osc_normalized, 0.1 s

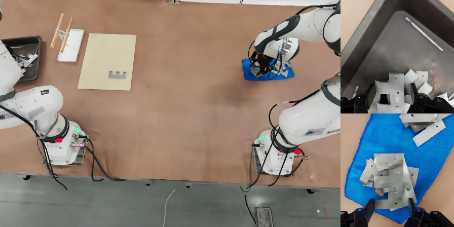R 429 -478 35, -2 13 -99, -87 -50 -5, 62. L 419 949 27, 17 -8 -98, 70 -70 18, 63. Camera -285 1 1067, 37 0 -93, 4 -100 2

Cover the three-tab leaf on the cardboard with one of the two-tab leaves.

[0.003, 0.002, -0.002, 0.000, 0.000, 0.000, -0.41, 0.000, 0.000, 0.000, 0.000, 0.000, 0.000, -0.41]
